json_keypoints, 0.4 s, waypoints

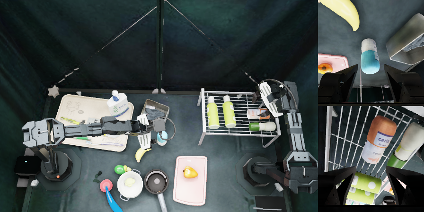R 226 -421 233, 4 19 -98, -93 -36 -11, 54. L 135 18 111, 17 -52 -84, 98 18 8, 54. Camera -297 3 1304, 44 0 -90, 3 -100 1
{"right": {"points": [221.3, -444.4, 350.6, 260.3, -408.3, 236.8, 191.4, -434.7, 229.0]}, "left": {"points": [115.4, 80.7, 211.2, 171.5, 24.6, 113.9, 99.4, 11.2, 107.9]}}

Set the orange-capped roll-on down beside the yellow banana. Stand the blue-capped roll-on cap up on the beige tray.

{"right": {"points": [226.6, -445.1, 345.1, 263.1, -409.3, 230.2, 193.1, -436.0, 224.2]}, "left": {"points": [120.5, 71.4, 221.4, 173.6, 16.1, 121.8, 100.0, 1.2, 119.2]}}
